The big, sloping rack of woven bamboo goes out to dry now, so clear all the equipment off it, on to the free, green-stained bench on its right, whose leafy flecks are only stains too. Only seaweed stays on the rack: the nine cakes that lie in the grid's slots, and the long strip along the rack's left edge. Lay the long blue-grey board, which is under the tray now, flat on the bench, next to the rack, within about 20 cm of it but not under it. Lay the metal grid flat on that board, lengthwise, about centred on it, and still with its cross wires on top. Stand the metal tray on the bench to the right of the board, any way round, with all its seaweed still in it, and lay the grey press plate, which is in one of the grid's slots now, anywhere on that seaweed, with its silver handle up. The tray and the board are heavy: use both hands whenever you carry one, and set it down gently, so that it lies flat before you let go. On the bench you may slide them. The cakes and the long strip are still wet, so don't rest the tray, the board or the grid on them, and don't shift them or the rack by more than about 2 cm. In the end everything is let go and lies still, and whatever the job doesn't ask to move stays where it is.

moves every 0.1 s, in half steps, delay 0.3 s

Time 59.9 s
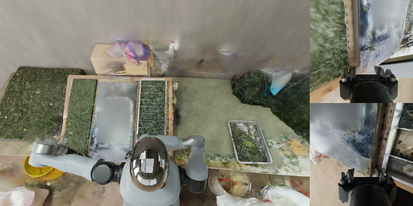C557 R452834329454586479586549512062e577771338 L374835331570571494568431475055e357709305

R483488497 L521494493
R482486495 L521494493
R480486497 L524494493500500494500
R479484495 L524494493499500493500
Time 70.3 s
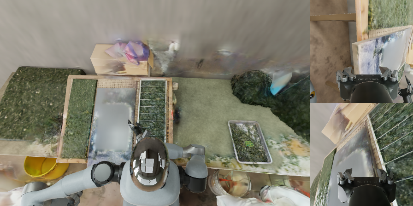C557 R457801400458533585572569508075e578782325 L387837314531543585502411545086e360718259

hold
hold
hold
hold
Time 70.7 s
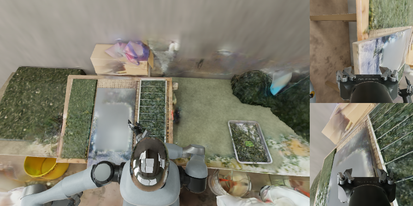C557 R457801400458533585572569508075e577782325 L387837313530543585501411545086e360717256

hold
hold
hold
hold
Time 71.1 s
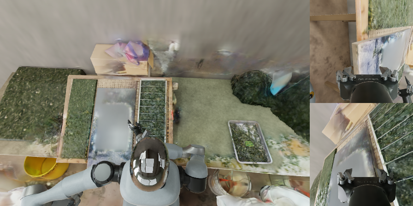C557 R456801400458533585572569509075e577782325 L386837314530543585501410545086e361718256

L503514514
L502526526
L502524531
L502518523
L504514518e509514483
L504510516e509512483
L501506516
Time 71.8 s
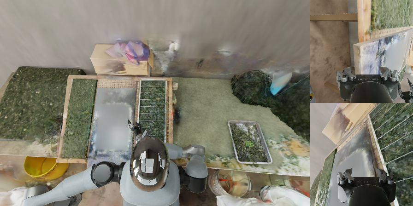C557 R456801400458533585572569509075e577782325 L387841318530543585501411545086e361721255

L501504513
L501504510
L503504509
L503504509
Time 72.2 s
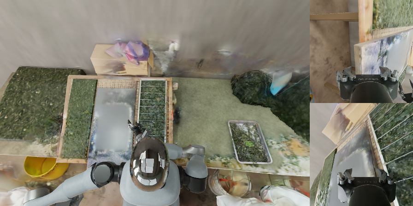C557 R456801400458533585572569509075e577782325 L388843321530543585501411545086e362723253

L504504510
L503504509
L503502506
hold
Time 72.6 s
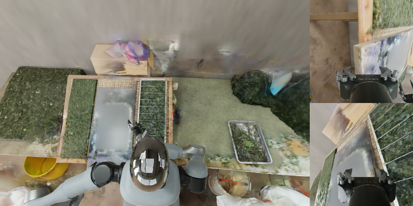C557 R456801400458533585572569509075e577782325 L388844322530543585501411545086e362723253

L503500500500500500460
L503500500500500500460
L500500500500500500460
L500500500500500500460
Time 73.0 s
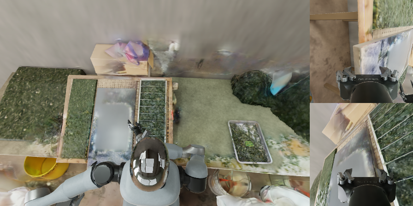C557 R456801400458533585572569509075e577782325 L388844323530543585502411545082e362724253

L500500500500500500460
L500500500500500500460
hold
hold
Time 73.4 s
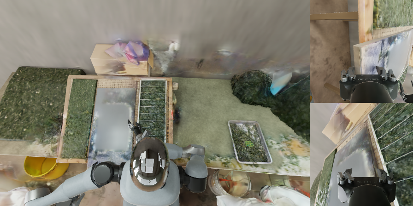C557 R456801400458533585572569509075e577782325 L389844323530543585502411545066e363724253

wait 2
L500494500503500500490
L499490499507500499490
L499482496511500500490
L499476496514498500460
L497480486511500500460
L498488477510500499460
L496498473506500500460e519512465
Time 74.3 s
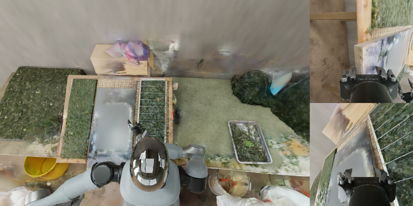C557 R456801400458533585572569509075e577782325 L389842322530539587501409541061e364725251

L496508467500500500460e521510464
L493490476496500501460
L492472486494500503460
L495456489493500501460
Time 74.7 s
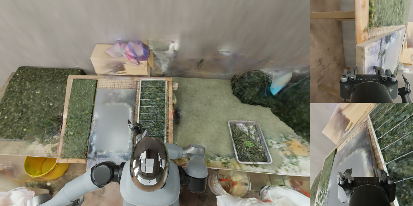C557 R456801400458533585572569509075e577782325 L389841318531534589500407536054e366726247

L500448489492500500490
L502446490492500500490e490424513
L502448490492500500490e498428504
L502458493493500498490
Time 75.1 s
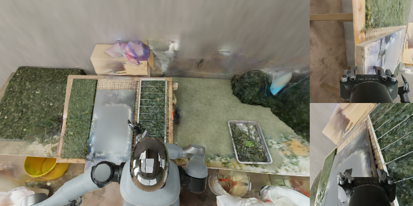C557 R456801400458533585572569509075e577782325 L388835314530538587501408540054e364718247

L502468496494500500490
L501478499e512470480
L501486501e519480462
L500492503
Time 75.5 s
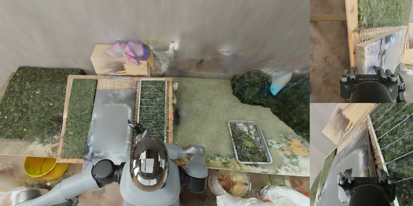C557 R456801400458533585572569509075e577782325 L387826312530543585502411545054e363706249

L500496503
L500496503
L500496503
L500496503
